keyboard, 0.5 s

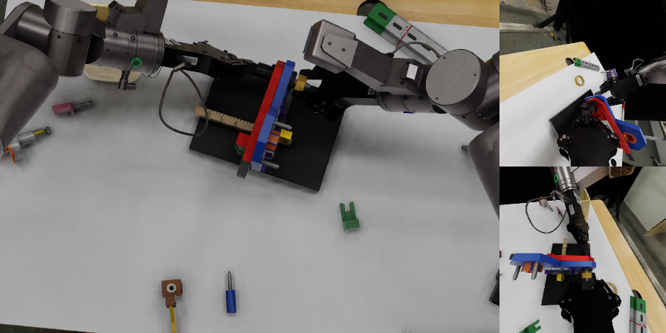R 75 1005 322, -66 71 24, 32 -2 95, 23. L 0 1008 348, 87 50 1, 42 -71 -57, 0. Camera 1087, 0 98 20, 100 0 0

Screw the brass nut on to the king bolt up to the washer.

R> a1 r1 w1 k18 j6 x6
